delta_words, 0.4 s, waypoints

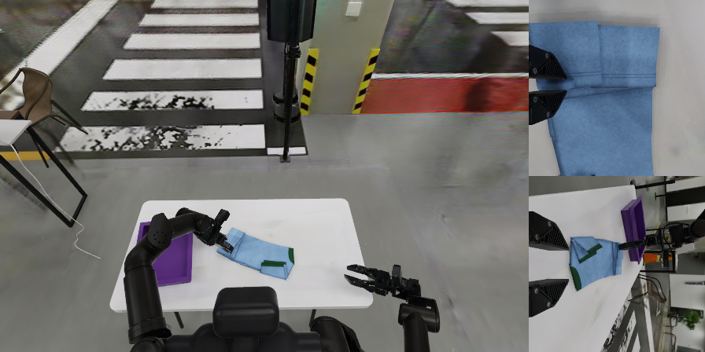R 358 1139 443, -86 28 42, 44 -1 90, 34. L -167 1267 604, 33 94 5, 86 -28 -43, 12. Camera 1313, 0 76 65, 100 0 0

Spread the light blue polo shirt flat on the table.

R close 1 L right 1 up 7 away 2 tipaway 0 close 12
